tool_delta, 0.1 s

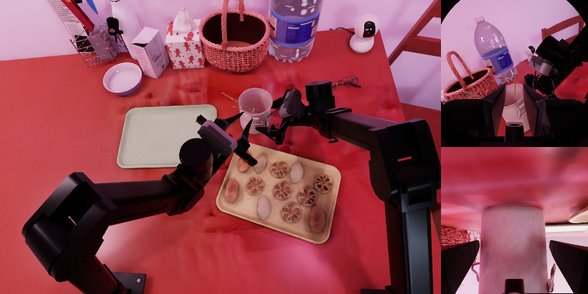R 66 728 502, -81 46 35, -40 -1 -92, 88. L 7 584 401, 60 4 80, 74 34 -57, 25. Camera 778, -8 87 49, 100 9 0

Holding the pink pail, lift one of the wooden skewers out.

R498499500501500499500 L500500500500500500499
